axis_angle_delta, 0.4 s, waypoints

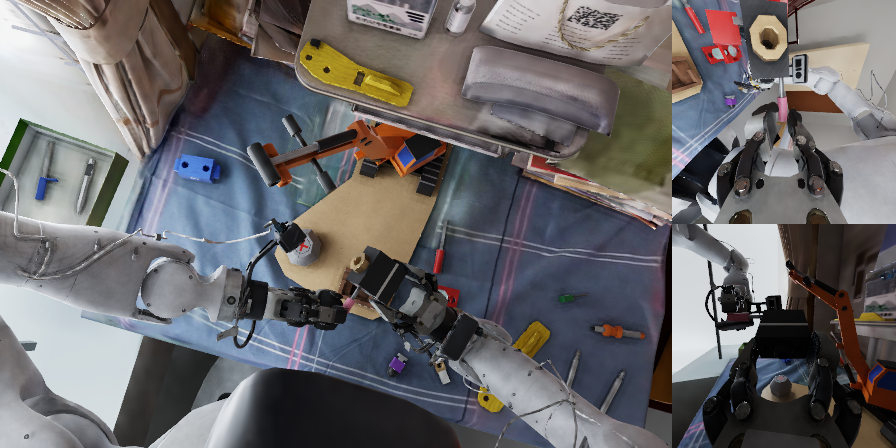R 304 -50 217, 25 80 55, 95 -30 1, 68. L 237 11 254, 12 -96 -26, -13 -28 95, 11. Camera 218 8 1192, 16 4 -99, 27 -96 0

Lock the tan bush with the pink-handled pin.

right position: 0.2 -0.1 0.0; rotation: -0.17 -0.04 -0.98 0.7; gripper: 2.6
left position: 0.3 0.1 -0.2; rotation: -0.16 -0.64 -0.75 1.7; gripper: 0.7
